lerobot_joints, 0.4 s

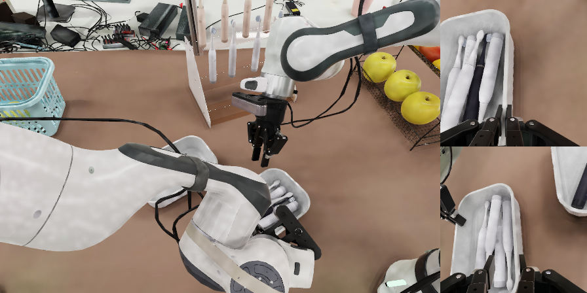R joints -35 46 72 -124 -17 118 -67, 316 -190 128, -54 16 -82, 77 50 -41, 33. L joints -86 44 -2 -94 49 143 -67, 114 -194 62, 45 -22 -87, -78 -56 -27, 8. Camera -111 -69 769, 59 -1 -80, -2 -100 0
{"right_j1.pos": -35.4, "right_j2.pos": 46.4, "right_j3.pos": 72.5, "right_j4.pos": -124.4, "right_j5.pos": -17.0, "right_j6.pos": 117.8, "right_j7.pos": -67.2, "right_grip.pos": 37, "left_j1.pos": -85.6, "left_j2.pos": 44.4, "left_j3.pos": -1.9, "left_j4.pos": -94.2, "left_j5.pos": 49.0, "left_j6.pos": 143.4, "left_j7.pos": -67.0, "left_grip.pos": 9}

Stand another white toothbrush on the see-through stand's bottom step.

{"right_j1.pos": -45.9, "right_j2.pos": 47.5, "right_j3.pos": 76.1, "right_j4.pos": -137.1, "right_j5.pos": -16.7, "right_j6.pos": 131.1, "right_j7.pos": -70.0, "right_grip.pos": 38, "left_j1.pos": -85.6, "left_j2.pos": 44.5, "left_j3.pos": -1.9, "left_j4.pos": -94.1, "left_j5.pos": 49.0, "left_j6.pos": 143.2, "left_j7.pos": -66.9, "left_grip.pos": 0}
